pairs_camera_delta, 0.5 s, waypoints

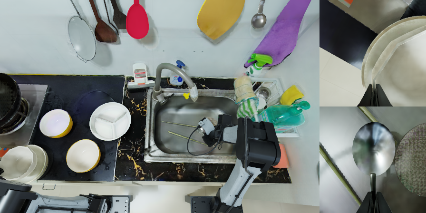R 255 162 971, -19 14 97, 79 -57 23, 6. L -615 249 673, -5 23 97, 83 -53 17, 4. Camera 1003, 1 -43 -90

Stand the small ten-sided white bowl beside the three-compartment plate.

R: position x=+0 y=+0 z=+0 grip=-6 | L: position x=+9 y=-10 z=-20 rotation rx=+0.4 ry=+0.7 rz=+0.2 grip=-4
